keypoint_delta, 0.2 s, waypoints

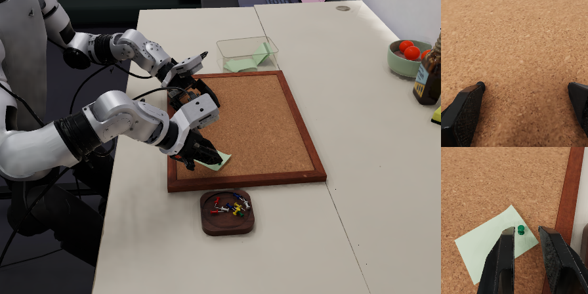R -9 502 577, 70 65 31, 39 1 -92, 21. L -31 527 753, 71 52 -48, -55 0 -83, 73. Camera 549, 0 64 77, 100 0 0

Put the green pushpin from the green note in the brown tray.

R501502504499496508505495501 L496507501498509507493510500
